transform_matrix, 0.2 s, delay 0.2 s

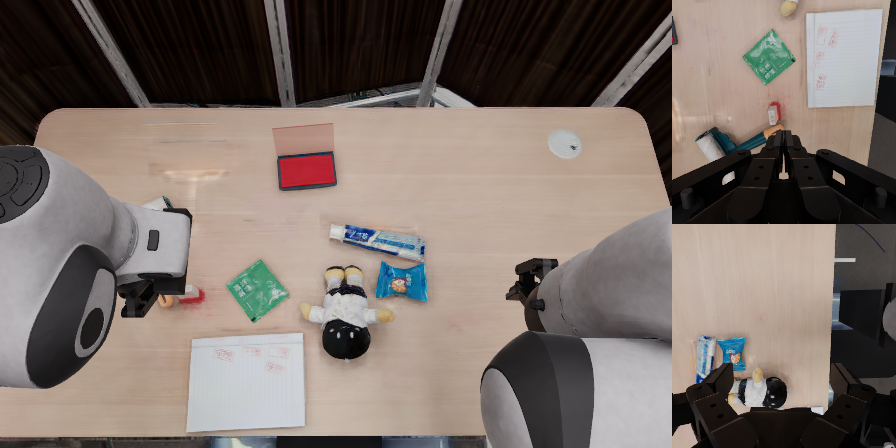R 330 -248 324, 0 1 -100, -100 2 0, 85. L 404 222 286, 6 2 -100, -100 -2 -6, 3. Camera 245 -23 901, 37 0 -93, 1 -100 0
right matrix: -0.020 -1.000 0.001 0.330 -1.000 0.020 0.014 -0.248 -0.014 -0.001 -1.000 0.324; gripper: 0.085
left matrix: 0.016 -0.998 0.055 0.404 -1.000 -0.015 0.021 0.222 -0.020 -0.056 -0.998 0.286; gripper: 0.003

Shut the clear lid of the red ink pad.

left matrix: 0.058 -0.995 0.086 0.537 -0.998 -0.057 0.014 0.167 -0.009 -0.087 -0.996 0.235; gripper: 0.000
